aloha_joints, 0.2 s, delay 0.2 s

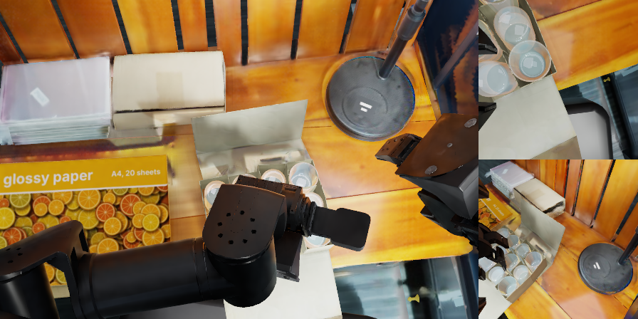R joints 31 -145 -1 -151 161 -18 6, 328 -177 317, 37 38 -85, -54 -65 -53, 94. L joints -30 16 -81 -102 -33 64 -69, 292 -54 79, -4 -21 -98, -97 25 -1, 51. Camera 153 24 974, 29 0 -96, 0 -100 0
[-0.521, 0.273, -1.410, -1.786, -0.577, 1.124, -1.201, 0.49, 0.533, -2.524, -0.010, -2.634, 2.805, -0.313, 0.100, 0.90]

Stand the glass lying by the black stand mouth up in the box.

[-0.584, 0.372, -1.423, -1.973, -0.607, 1.219, -1.312, 0.57, 0.533, -2.524, -0.010, -2.634, 2.805, -0.313, 0.100, 0.90]
